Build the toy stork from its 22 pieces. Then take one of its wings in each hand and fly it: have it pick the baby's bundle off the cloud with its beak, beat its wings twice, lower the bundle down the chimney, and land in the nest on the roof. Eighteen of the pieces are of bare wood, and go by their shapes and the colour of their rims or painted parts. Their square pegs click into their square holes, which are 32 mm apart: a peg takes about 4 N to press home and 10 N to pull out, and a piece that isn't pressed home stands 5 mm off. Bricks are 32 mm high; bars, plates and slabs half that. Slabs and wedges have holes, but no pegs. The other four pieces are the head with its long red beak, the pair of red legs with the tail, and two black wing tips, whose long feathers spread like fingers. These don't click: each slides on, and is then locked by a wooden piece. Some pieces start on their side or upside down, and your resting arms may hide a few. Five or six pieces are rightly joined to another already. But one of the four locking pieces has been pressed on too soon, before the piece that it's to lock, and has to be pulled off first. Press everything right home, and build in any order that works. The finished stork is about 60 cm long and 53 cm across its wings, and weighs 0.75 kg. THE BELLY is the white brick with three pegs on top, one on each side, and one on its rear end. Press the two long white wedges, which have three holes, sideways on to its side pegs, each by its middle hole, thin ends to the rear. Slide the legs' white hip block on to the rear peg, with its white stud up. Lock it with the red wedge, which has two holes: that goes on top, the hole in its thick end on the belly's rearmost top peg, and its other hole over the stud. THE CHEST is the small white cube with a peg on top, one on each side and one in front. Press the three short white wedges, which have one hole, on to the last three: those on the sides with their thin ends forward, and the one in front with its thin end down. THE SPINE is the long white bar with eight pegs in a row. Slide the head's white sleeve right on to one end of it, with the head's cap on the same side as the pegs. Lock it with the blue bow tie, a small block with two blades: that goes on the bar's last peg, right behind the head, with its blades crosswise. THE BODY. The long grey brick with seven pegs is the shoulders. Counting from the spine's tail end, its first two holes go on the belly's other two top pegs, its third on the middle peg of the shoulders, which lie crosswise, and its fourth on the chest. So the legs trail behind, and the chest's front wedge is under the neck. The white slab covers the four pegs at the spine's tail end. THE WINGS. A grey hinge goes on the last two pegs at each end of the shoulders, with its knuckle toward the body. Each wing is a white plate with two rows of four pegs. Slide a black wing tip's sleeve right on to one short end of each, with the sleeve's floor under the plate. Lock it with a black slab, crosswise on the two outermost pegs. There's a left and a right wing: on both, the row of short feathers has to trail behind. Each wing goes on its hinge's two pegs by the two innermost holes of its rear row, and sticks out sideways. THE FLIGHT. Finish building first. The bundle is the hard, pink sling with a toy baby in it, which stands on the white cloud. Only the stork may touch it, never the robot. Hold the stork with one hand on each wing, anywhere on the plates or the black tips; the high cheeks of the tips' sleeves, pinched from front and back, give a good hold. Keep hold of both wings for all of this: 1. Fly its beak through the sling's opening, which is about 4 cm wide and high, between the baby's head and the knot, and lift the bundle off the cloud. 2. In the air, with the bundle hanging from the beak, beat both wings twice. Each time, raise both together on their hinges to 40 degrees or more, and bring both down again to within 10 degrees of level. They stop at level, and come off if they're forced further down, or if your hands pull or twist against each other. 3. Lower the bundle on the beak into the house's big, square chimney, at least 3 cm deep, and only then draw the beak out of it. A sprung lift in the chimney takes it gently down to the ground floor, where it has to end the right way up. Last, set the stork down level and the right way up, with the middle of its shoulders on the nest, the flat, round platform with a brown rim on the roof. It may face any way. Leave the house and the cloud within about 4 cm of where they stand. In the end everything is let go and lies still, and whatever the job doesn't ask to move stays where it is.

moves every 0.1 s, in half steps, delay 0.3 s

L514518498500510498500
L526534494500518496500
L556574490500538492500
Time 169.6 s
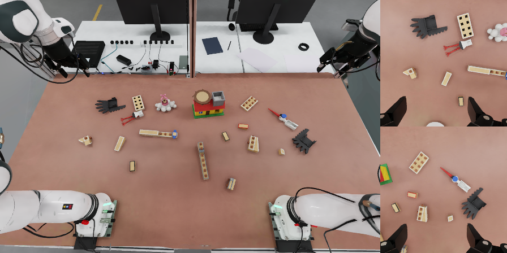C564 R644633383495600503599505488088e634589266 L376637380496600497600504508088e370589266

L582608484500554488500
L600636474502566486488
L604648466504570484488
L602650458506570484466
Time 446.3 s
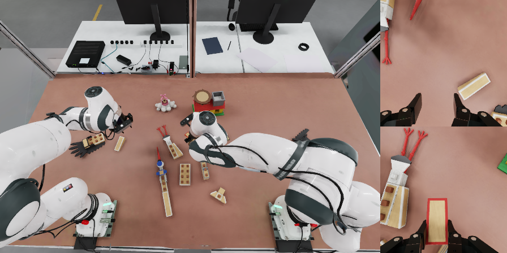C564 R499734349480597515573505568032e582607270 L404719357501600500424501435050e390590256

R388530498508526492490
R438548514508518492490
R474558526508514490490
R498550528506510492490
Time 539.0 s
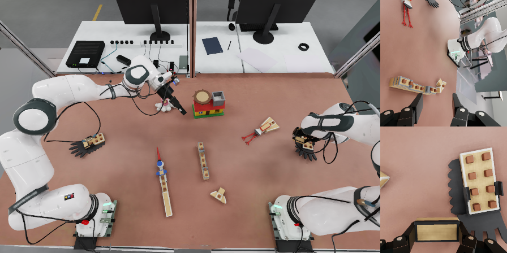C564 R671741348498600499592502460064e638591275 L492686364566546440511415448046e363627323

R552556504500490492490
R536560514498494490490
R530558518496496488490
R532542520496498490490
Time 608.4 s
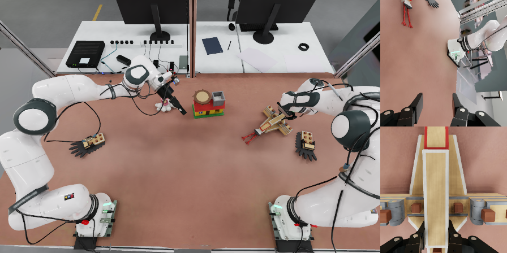C564 R654748394499600499449500586032e635606305 L492686364566546440511415448046e363627323

hold
hold
hold
R500500502500500500519
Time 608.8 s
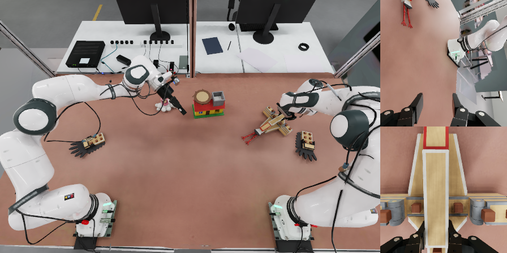C564 R654750394499600499449500586032e635607305 L492686364566546440511415448046e363627323

R500500502500500500519
R500500502500500500519
R500500502500500500512
hold
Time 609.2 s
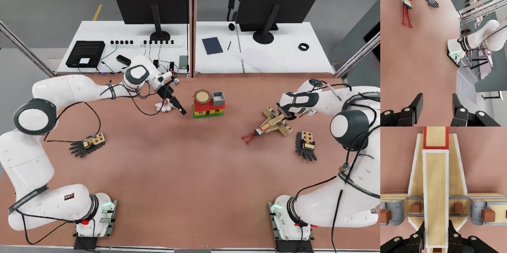C564 R654750394499600499449500586035e635607305 L492686364566546440511415448046e363627323

R498504496
R498504496
R498504496
R498504496
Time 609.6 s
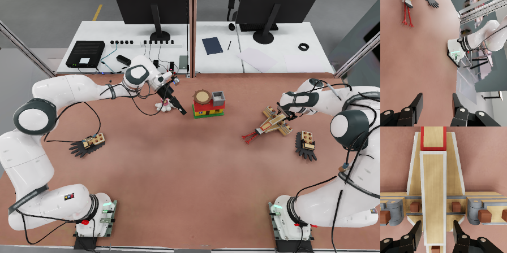C564 R655749395499600500449500586051e635607305 L492686364566546440511415448046e363627323

R498504496
R498504496
R500490496
R500474494
R490444490500500498500
R478416482502500494500
R436414456512500480500
R398424426520500466500
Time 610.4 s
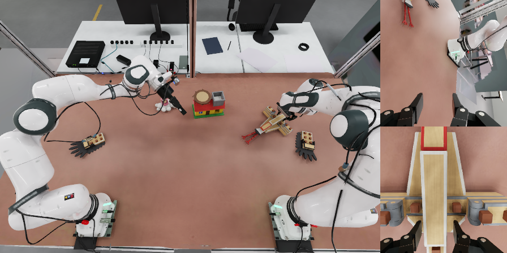C564 R655749394500600500449500586051e635606304 L492686364566546440511415448046e363627323

R384452412522500466500
R384476410520500472500
R430488434514500486500
R476490462510500494500
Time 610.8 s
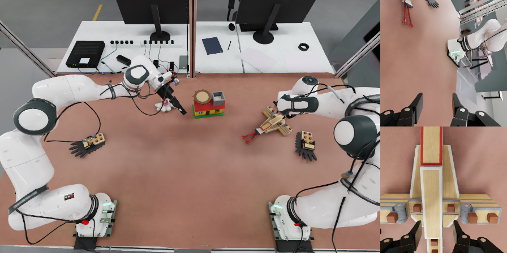C564 R647740392513599505448503586051e631601297 L492686364566546440511415448046e363627323

R508488486506500500500
R518486498
R514486498
R508486498
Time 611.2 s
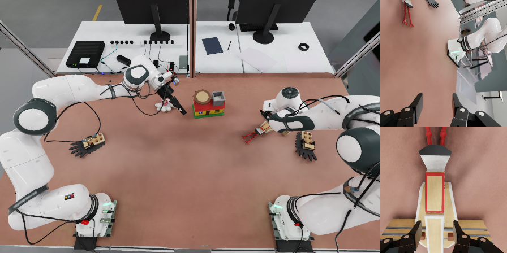C564 R634739383522597510448503585051e625597289 L492686364566546440511415448046e363627323

R504488496
R502490494
R502494494
R500498496
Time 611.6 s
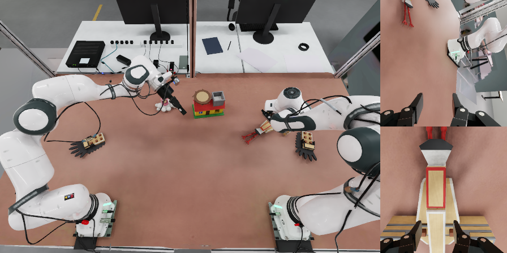C564 R636739383522597512449501586051e626596289 L492686364566546440511415448046e363627323

hold
hold
R502502502
R502502504
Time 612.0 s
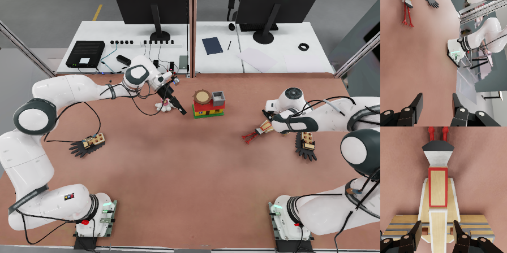C564 R636737382521597512448500586051e626595287 L492686364566546440511415448046e363627323

R502502504
hold
hold
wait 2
R506518508496502506500
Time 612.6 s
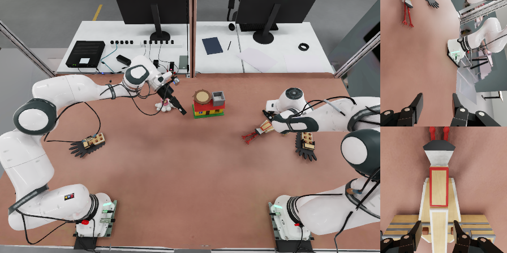C564 R636737382521597512448501586051e626595287 L492686364566546440511415448046e363627323

R514534512492502512500
R514550514492502512500
R510562518496502510500
R502562518498504506500
R492556514498504504500
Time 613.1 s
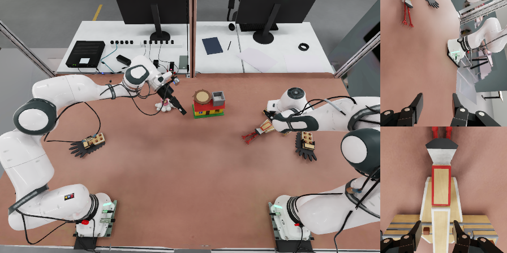C564 R638739382519598511447501585051e627596288 L492686364566546440511415448046e363627323

R488540512498504504500
R486524512498504504500
R488512510498504504500
R488506508498504504500
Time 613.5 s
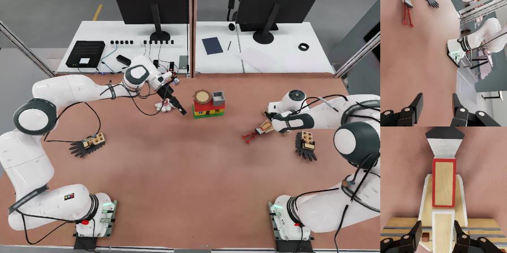C564 R640746383518598510447501585051e627599293 L492686364566546440511415448046e363627323

R488506508498504504500
R488506506498506504500
R490508504
R496508502
